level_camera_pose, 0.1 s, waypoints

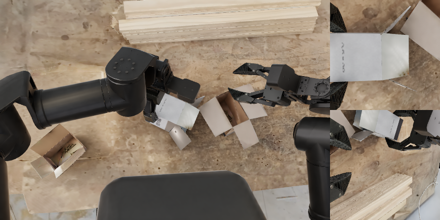R 232 712 295, -59 70 40, 28 -28 92, 43. L 35 845 255, 18 98 -12, -41 -3 -91, 78. Camera 939, 5 96 28, 100 -6 0
R558678324441570540528472592043 L509711314518598488459497409078

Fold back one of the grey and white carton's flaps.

R558678324441570539528472592042 L503708315528595487461499408072
